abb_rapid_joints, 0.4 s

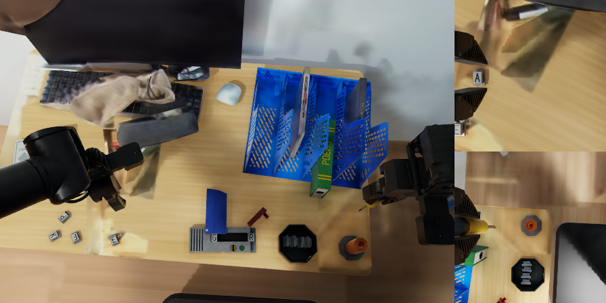R joints -116 -64 117 -108 0 -50 81, 363 -244 239, 0 0 -100, -7 100 0, 22. L joints 53 119 27 -112 62 49 -24, 373 357 59, 1 0 -100, -89 -45 -1, 33. Camera 148 61 1071, 34 2 -94, 6 -100 0
T_ROB_R: MoveAbsJ [-115.6,-64.3,116.6,-107.7,-0.4,-50.4,81.5], vmax, fine, tool0;
T_ROB_R: g_MoveTo 22.0;
T_ROB_L: MoveAbsJ [53.3,119.2,27.3,-112.3,62.0,48.6,-24.2], vmax, fine, tool0;
T_ROB_L: g_MoveTo 33.1;

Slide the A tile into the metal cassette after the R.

T_ROB_R: g_MoveTo 0.0;
T_ROB_L: MoveAbsJ [61.5,120.7,29.6,-107.8,63.8,45.4,-20.4], vmax, fine, tool0;
T_ROB_L: g_MoveTo 34.0;
